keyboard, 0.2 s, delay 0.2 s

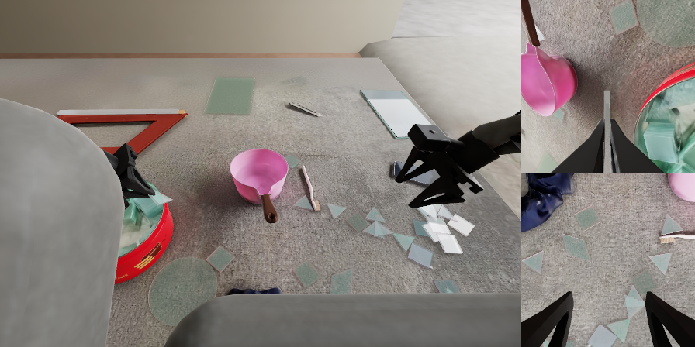R 279 368 314, -56 83 -2, -3 1 100, 59. L -224 398 333, 50 85 17, -74 52 -43, 4. Base. Camera 603, 0 72 70, 100 0 0

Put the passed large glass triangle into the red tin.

R> d29 r1 l3 L> a28 f6 s3 k1 q3 j1 x4
